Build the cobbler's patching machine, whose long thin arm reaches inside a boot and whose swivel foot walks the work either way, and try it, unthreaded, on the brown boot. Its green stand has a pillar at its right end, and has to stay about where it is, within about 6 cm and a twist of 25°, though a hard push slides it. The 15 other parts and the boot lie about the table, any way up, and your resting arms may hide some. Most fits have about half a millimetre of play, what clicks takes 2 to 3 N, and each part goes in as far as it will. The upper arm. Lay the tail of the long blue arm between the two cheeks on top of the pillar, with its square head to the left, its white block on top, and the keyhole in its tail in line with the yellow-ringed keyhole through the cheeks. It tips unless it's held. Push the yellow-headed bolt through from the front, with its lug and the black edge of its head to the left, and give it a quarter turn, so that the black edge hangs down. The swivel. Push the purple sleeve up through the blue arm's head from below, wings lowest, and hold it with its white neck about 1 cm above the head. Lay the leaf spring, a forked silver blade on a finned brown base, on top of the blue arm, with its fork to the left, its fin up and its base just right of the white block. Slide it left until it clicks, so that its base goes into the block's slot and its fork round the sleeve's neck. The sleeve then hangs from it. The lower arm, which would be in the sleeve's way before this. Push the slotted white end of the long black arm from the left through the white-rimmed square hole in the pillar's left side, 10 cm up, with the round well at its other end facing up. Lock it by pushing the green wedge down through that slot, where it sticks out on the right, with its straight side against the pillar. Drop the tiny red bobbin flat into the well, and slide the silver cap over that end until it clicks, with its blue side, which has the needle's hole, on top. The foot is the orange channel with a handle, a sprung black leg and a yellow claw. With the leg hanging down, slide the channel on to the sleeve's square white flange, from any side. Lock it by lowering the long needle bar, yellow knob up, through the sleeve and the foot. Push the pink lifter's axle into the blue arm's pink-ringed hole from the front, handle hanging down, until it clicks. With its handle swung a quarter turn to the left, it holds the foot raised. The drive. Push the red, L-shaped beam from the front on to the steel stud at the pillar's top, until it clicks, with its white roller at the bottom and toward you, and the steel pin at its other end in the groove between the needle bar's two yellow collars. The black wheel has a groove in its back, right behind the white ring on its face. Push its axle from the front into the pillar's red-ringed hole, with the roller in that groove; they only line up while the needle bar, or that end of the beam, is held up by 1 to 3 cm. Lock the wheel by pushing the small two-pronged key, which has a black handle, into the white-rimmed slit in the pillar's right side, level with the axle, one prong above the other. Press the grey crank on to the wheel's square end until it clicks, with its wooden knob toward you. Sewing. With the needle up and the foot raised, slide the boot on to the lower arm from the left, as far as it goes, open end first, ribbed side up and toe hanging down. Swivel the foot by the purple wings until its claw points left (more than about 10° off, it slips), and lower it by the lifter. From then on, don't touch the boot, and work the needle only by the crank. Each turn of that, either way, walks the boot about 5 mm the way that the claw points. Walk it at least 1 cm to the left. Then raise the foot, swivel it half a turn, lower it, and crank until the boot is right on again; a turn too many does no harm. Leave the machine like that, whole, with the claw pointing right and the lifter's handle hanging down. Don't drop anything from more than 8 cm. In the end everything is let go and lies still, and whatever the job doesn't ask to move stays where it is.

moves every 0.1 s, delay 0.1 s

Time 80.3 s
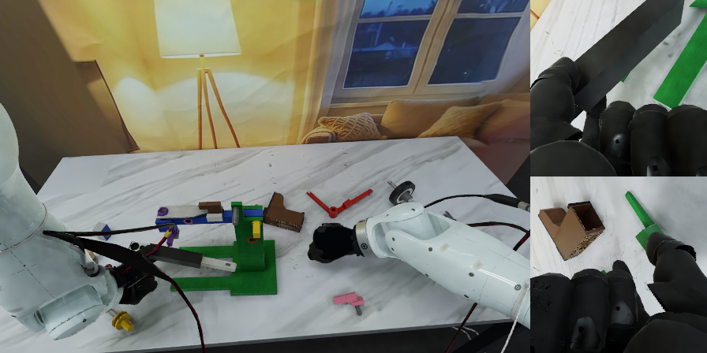C544 R535661355500597525598504482029e605590270 L431653344527503596503600496022e427535300

L496500501
hold
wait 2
L499500501497497495490
L499500501494494489490
